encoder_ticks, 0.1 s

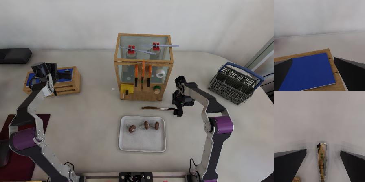R joints 6 122 81 -47 -6 100, 386 -242 15, 1 9 -100, -100 7 0, 69. L joints 17 113 81 0 7 14, 550 433 186, 84 14 -52, 6 -98 -17, 87. Camera 5 1 848, 52 -1 -85, -1 -100 1
2121,3440,2965,1518,1977,3191,69,2243,3336,2973,2045,2131,2211,87

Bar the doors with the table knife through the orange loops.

2129,3446,2969,1521,1974,3201,70,2242,3341,2969,2035,2139,2217,87
